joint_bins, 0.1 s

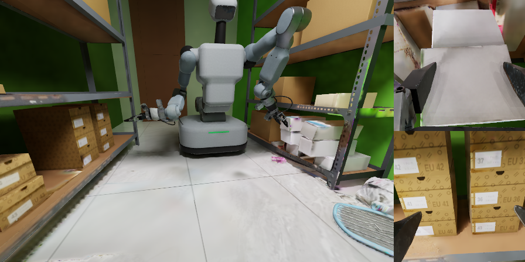R joints -107 82 47 116 26 15 80, 69 -619 233, -8 -99 -15, -100 9 0, 101. L joints -44 -82 153 -135 -100 39 -35, 173 419 169, 4 63 -78, -100 8 1, 73. Camera 1021 -325 401, -95 15 -27, 16 99 -1

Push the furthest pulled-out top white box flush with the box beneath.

128 128 128 128 128 128 128 255 128 129 131 130 130 127 129 181
